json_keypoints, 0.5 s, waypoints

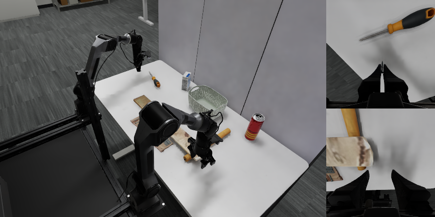R 259 -306 72, -1 1 -100, -1 -100 -1, 56. L 420 472 71, 1 1 -100, -54 -84 -1, 4. Camera -171 -643 840, 43 61 -67, 82 -58 1
{"right": {"points": [259.9, -307.1, 192.3, 259.4, -268.5, 72.5, 258.5, -344.5, 72.1]}, "left": {"points": [418.4, 471.5, 190.9, 413.4, 462.0, 70.8, 426.5, 482.4, 71.1]}}

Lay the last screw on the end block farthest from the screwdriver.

{"right": {"points": [260.1, -307.2, 192.5, 259.6, -268.9, 72.7, 258.7, -344.4, 72.3]}, "left": {"points": [352.0, 287.9, 196.2, 347.2, 277.5, 76.3, 354.8, 296.0, 76.1]}}
